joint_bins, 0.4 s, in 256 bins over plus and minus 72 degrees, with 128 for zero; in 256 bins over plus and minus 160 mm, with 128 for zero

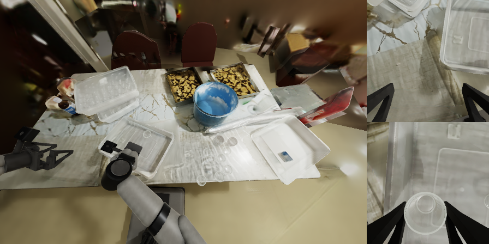R joints -13 25 -46 -117 -20 65 -49, 450 34 85, 13 44 -89, 95 -31 -1, 47. L joints 15 39 24 -146 31 89 -18, 452 285 187, 51 -14 -85, -26 -97 0, 89. Torso joints 669. Base. Camera 371 -246 621, 45 3 -89, 2 -100 -2

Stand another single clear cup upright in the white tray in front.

128 127 128 129 128 127 128 128 128 128 128 128 128 128 128 255 128 128 128 128
